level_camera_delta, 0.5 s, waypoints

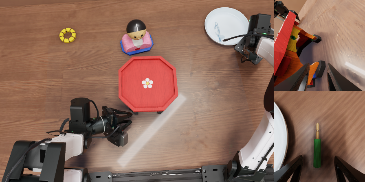R 436 830 454, 36 87 35, 70 0 -72, 53. L -43 800 177, 86 41 30, -10 72 -69, 30. Camera 850, -2 94 33, 100 2 0

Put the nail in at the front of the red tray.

R499502500499501500458 L500500500
